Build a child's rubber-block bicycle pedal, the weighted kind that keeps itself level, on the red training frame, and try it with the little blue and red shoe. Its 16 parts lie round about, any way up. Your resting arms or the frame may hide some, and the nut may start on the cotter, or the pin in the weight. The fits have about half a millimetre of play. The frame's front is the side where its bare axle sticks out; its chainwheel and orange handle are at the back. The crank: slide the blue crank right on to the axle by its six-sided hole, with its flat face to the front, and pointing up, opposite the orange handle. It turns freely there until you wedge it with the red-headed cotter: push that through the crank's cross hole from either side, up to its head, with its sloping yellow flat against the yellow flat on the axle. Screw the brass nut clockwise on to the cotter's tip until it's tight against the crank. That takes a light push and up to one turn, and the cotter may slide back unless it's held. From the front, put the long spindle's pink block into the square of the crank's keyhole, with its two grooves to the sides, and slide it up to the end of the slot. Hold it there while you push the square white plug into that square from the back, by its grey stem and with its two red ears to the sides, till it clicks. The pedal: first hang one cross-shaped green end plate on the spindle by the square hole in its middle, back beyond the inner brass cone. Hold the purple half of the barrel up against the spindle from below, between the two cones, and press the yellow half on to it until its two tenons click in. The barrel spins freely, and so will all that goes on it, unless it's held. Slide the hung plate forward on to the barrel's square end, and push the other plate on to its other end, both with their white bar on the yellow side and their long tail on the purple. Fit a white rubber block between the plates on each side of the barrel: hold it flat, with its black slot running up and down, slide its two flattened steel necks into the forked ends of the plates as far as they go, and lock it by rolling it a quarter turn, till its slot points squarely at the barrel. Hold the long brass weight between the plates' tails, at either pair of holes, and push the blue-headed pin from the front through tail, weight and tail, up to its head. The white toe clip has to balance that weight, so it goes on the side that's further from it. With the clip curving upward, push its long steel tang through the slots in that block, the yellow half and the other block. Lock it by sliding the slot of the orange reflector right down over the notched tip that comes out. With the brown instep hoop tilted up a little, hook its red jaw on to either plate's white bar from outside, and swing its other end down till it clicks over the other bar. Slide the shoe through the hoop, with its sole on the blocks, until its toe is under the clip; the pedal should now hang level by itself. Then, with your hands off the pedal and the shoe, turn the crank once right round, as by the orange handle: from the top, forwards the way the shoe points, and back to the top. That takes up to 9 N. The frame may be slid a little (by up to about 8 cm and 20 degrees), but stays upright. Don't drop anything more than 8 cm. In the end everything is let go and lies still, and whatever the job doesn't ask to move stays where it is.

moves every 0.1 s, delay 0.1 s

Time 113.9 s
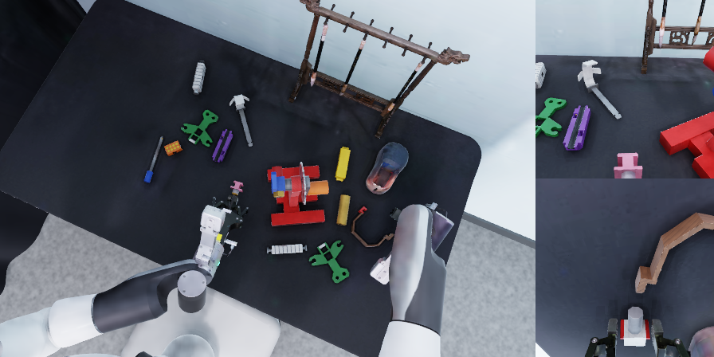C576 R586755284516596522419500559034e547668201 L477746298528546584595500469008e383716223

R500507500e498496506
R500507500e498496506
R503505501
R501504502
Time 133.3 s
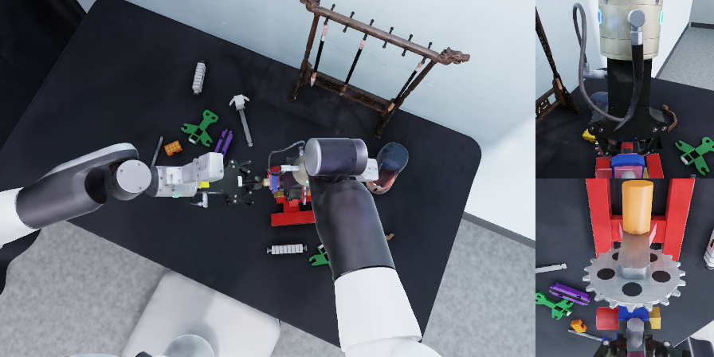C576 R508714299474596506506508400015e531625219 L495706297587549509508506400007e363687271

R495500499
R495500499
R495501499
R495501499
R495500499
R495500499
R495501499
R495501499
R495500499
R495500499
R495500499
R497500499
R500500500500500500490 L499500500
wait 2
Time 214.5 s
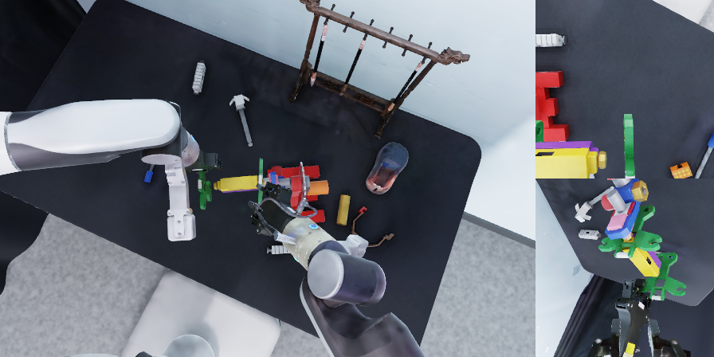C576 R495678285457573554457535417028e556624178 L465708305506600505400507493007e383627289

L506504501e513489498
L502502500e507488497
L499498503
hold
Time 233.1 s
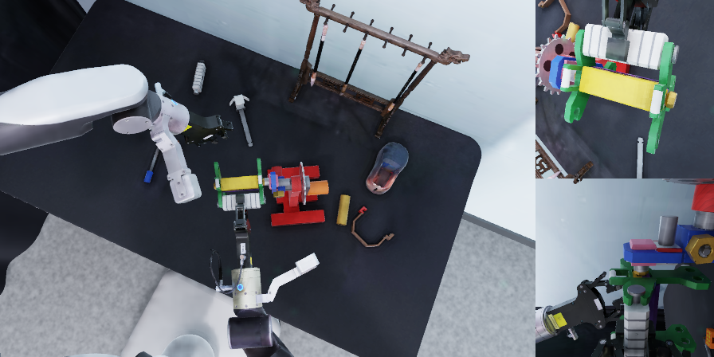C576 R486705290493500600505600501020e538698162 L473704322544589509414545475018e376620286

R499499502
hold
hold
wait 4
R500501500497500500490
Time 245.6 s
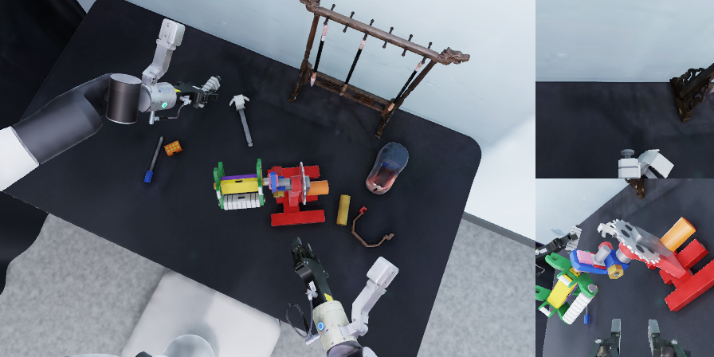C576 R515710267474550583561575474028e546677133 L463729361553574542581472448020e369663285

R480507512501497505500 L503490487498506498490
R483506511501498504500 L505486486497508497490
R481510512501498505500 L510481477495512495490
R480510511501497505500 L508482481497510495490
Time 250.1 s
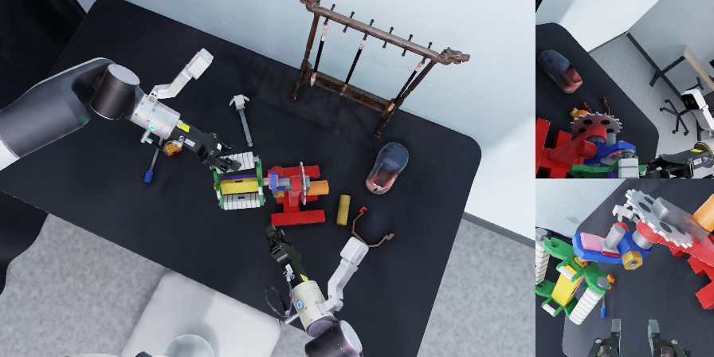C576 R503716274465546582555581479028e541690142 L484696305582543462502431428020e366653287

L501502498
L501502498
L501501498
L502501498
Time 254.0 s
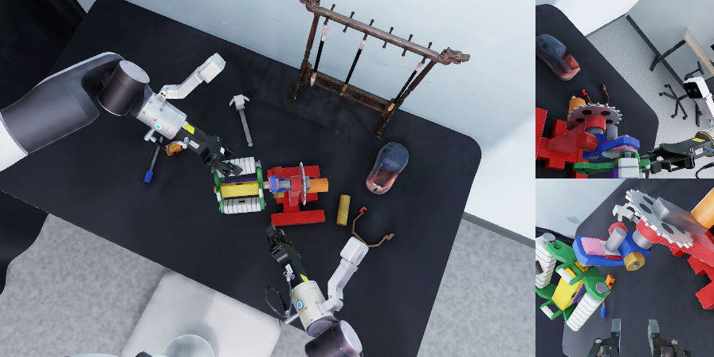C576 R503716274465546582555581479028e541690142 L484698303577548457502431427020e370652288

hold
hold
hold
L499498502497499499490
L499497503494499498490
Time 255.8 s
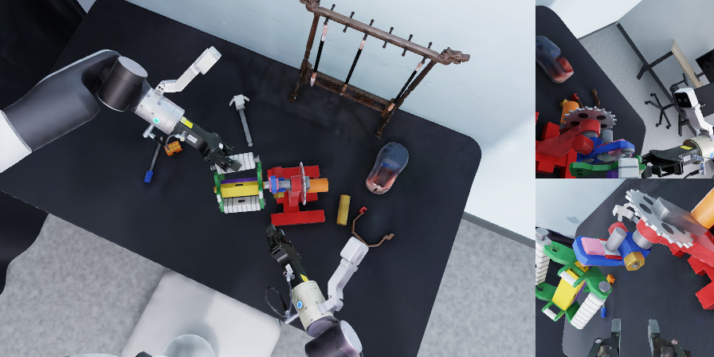C576 R503716274465546582555581479028e541690142 L484697304579541454501424435020e371653288

L501502497
L500502498
L500501497
L501501497
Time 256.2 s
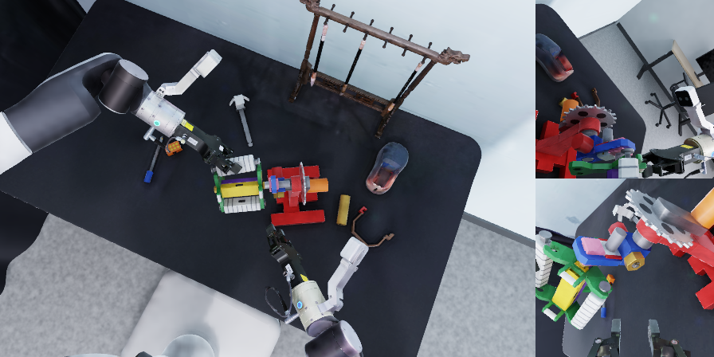C576 R503716274465546582555581479028e541690142 L484697304579541454501424435020e371654288

L502502497
L502503497
L503503497
L502503495
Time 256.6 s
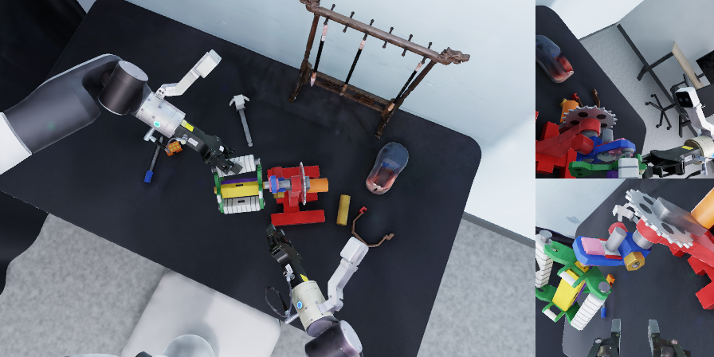C576 R503716274465546582555581479028e541690142 L484698303579540454501424435020e371654288

L502504495
L501505494500502502490e504495502
L500505494500504503490e508493503
L500504495500506505490
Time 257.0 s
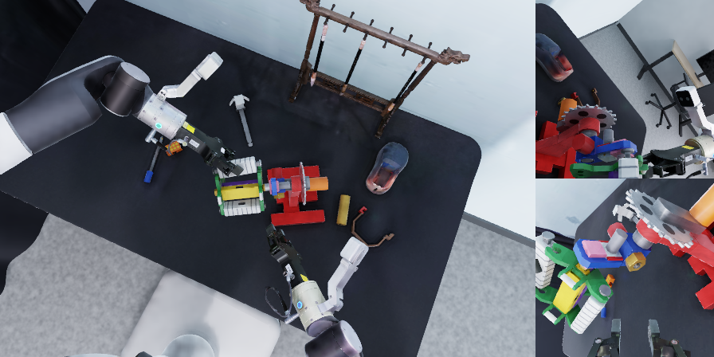C576 R503716274465546582555581479028e541690142 L485698302578541453501424435020e372653288

L501503497500506505490
L501501498500503503490
L501501498
hold
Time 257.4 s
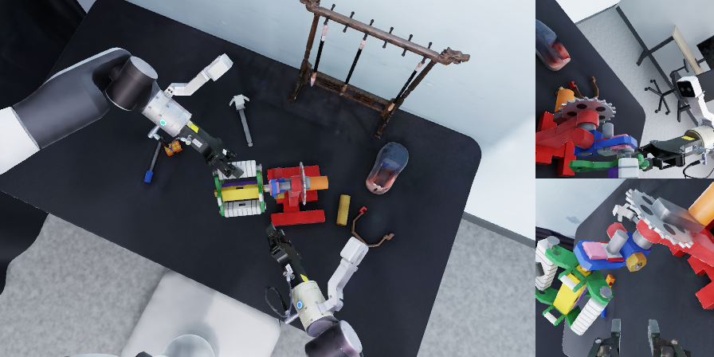C576 R503716274465546582555581479028e541690142 L485699302574545449501424435020e376651289

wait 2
L500500500
L500499501
L500499502
L500498503
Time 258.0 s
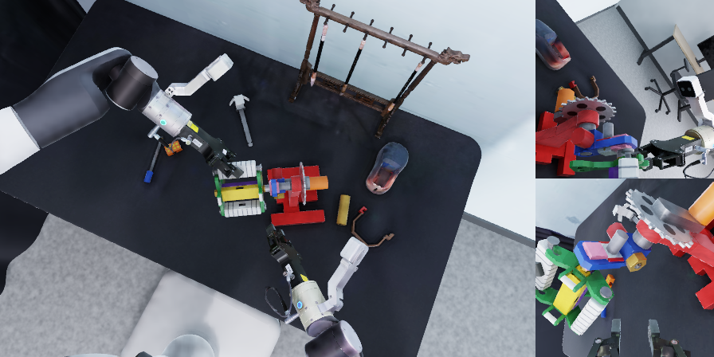C576 R503716274465546582555581479028e541690142 L485699302573545449501424435020e376651289

L500498503
L500498502
L500498502
L500497502
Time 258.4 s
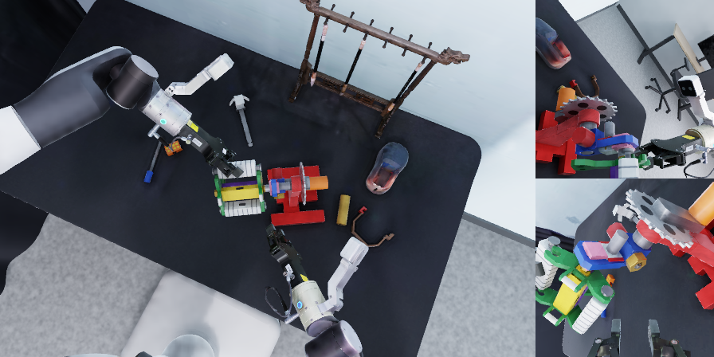C576 R503716274465546582555581479028e541690142 L484699302573545449501424435020e376651290

L500497502
L500498502
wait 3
L500498498504499500490
L500496496508499500490
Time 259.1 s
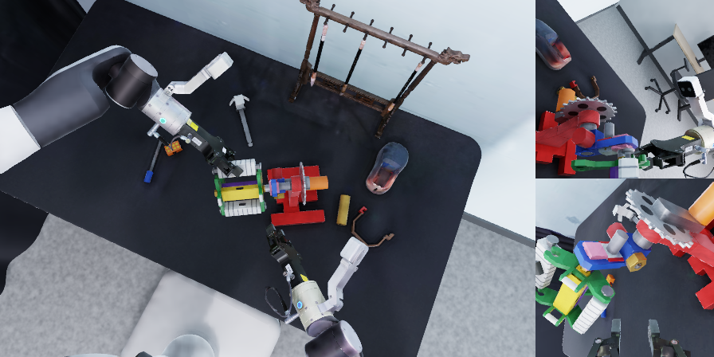C576 R503716274465546582555581479028e541690142 L484699302573546450502425434020e376651289

L500494493509500500490
L500494493509500501490
L500496495505500500490
L500498498
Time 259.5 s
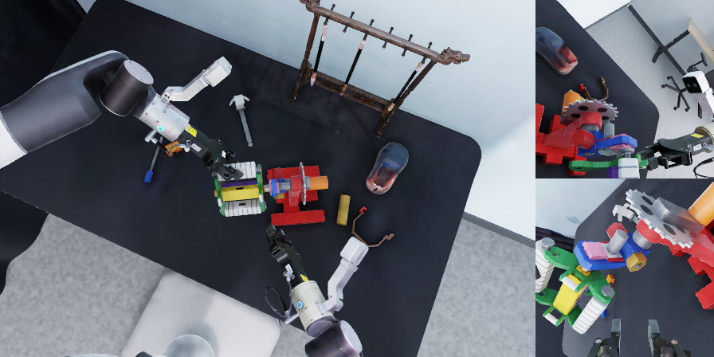C576 R503716274465546582555581479028e541690142 L485697300573552456503433426020e371649289

hold
hold
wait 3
L500502498
L500502498
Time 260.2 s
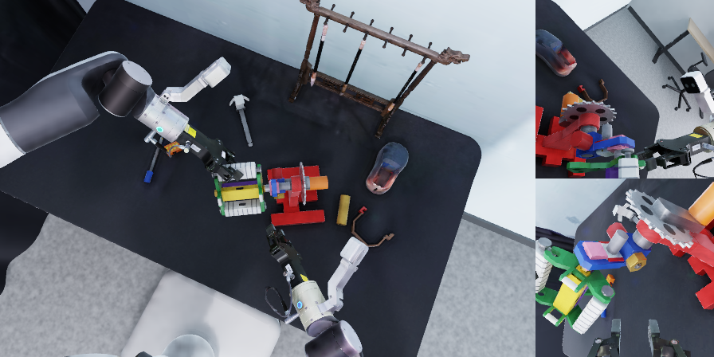C576 R503716274465546582555581479028e541690142 L485697300574551456502433426020e371649289

L500503498
L500503498
L500503497
L500503497
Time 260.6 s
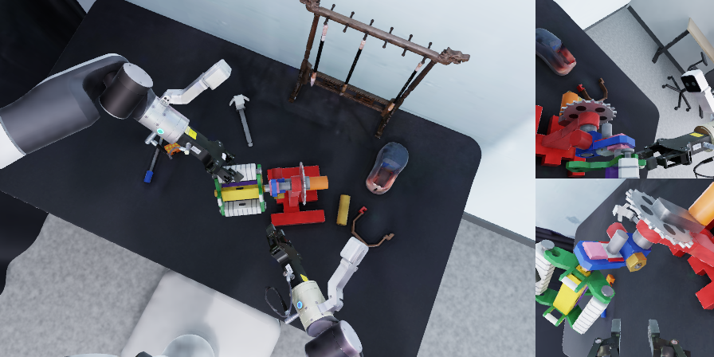C576 R503716274465546582555581479028e541690142 L485698299574551456502433426020e371649288

L500503497
L500503498
L500502499e501495501
Le501495501
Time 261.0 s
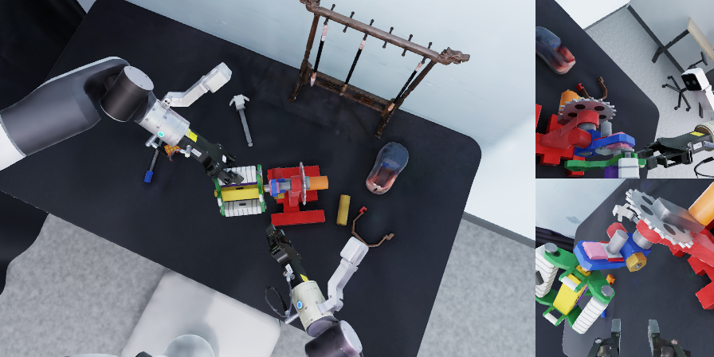C576 R503716274465546582555581479028e541690142 L485699299574551456502433426020e370650288

hold
hold
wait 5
L500502498499500501490
L500503498498500500490
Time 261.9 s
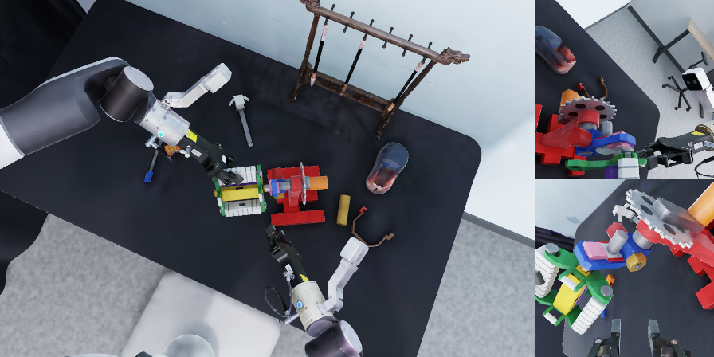C576 R503716274465546582555581479028e541690142 L485699298574552456503433426020e370649288

L500504497498500500490
L500505498
L500504498
L500504498
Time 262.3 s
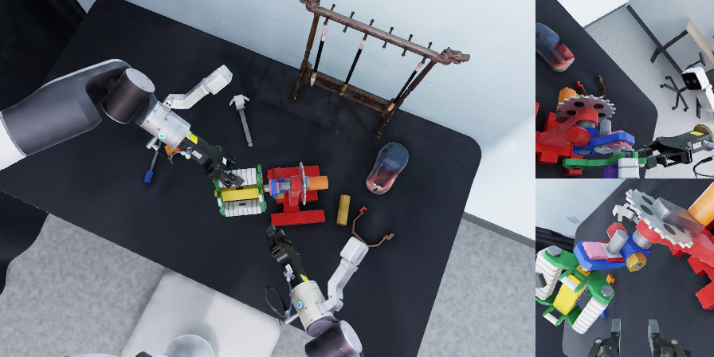C576 R503716274465546582555581479028e541690142 L485700298574551455503432427020e371649288

L500503498
L499502499
hold
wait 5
L500502502504500500490
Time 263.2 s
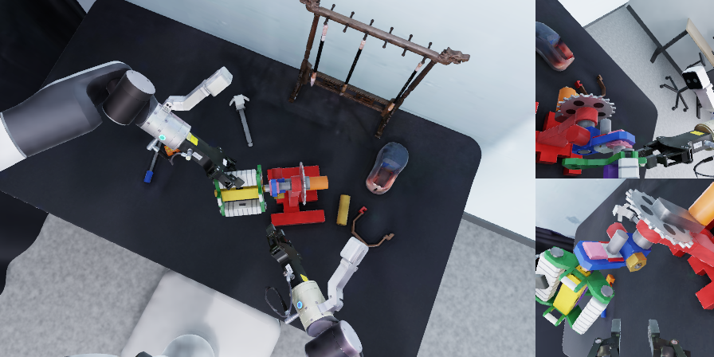C576 R503716274465546582555581479028e541690142 L485700297574551455503432427020e370649288

L500503503508500501490
L499503504512499502490
L499503504514499501490
L499502502513500501490
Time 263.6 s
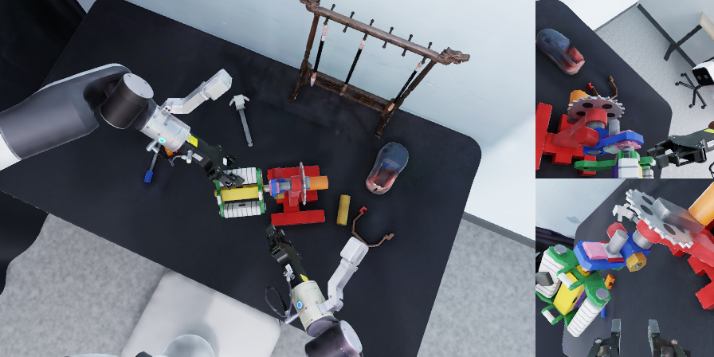C576 R503716274465546582555581479028e541690142 L485702299574557463504442419020e369648288

L500502502511500501490
L500501501506501501490
hold
hold
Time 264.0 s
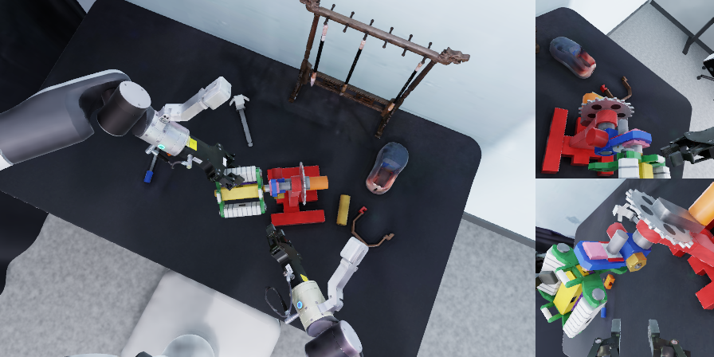C576 R503716274465546582555581479028e541690142 L485702300573561470505452412020e366647287

hold
L500501501505500501490
L500502502510499501490
L500503502513499501490
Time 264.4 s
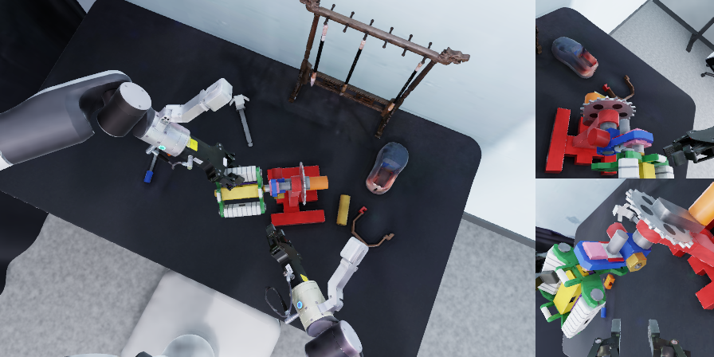C576 R503716274465546582555581479028e541690142 L485703300573564474506456410020e366647287

L500503502514500501490
L500503503515500501490
L500503503515499501490
L500503502515499501490
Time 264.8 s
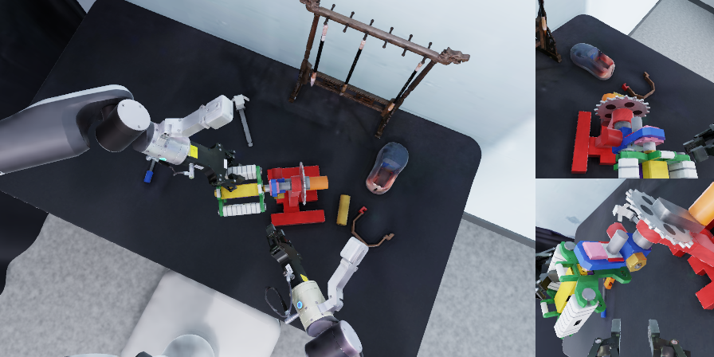C576 R503716274465546582555581479028e541690142 L485705302572569488507476403020e364646287

L500503502515500501490
L500503501513500500490
L500503501512499500490
L500502501506499500490
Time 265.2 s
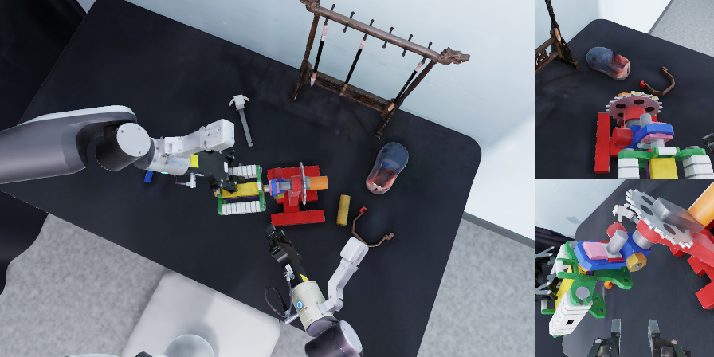C576 R503716274465546582555581479028e541690142 L485706303571571503508496400020e362646286

hold
hold
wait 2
L499501500500500500514
L499501500500500500509
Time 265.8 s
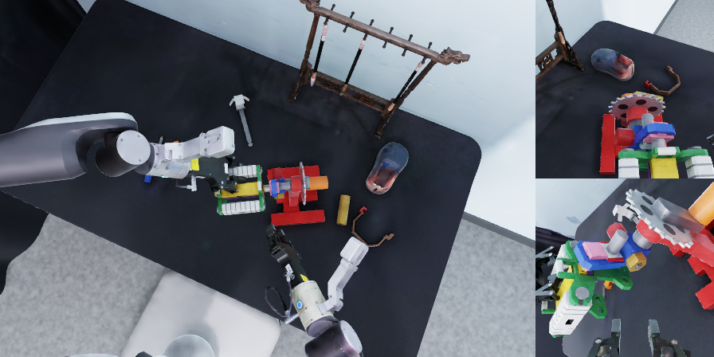C576 R503716274465546582555581479028e541690142 L485707303571570506509500400020e362646286

L499501500500500501507
hold
hold
hold
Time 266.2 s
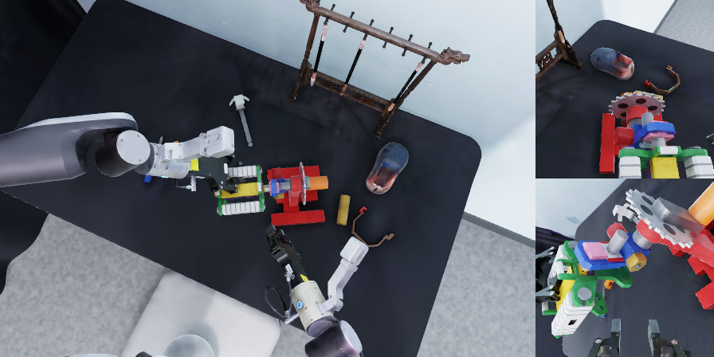C576 R503716274465546582555581479028e541690142 L485707303571571506509499400028e362646286

R507506501498499496514 L501498501
R515513502496499492514 L501496501
R524518504494498487510 L501493501
R527520505493497484500 L502490501
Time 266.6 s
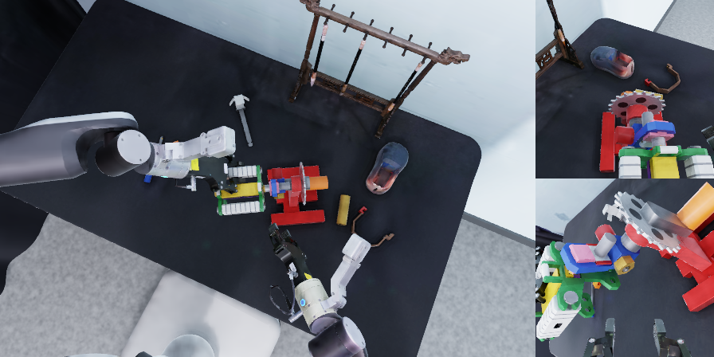C576 R507719274467552579561575476040e542689144 L484707303570571506509499400028e362646286

R531518509493496483500 L503487501
R530517510493496483500 L505485501
R531516512493496483500 L505483500
R529516512493496483500 L504482499
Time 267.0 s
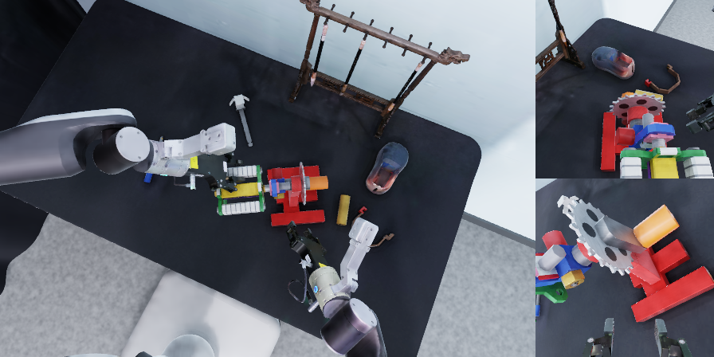C576 R519728277477567571579555473041e545688151 L484704303569572506509499400028e362645286

R531516514493496484500 L502478498
R529516514493496484500 L499476498
R519509510496498490500 L499482500
R516510509496497491500 L497483499
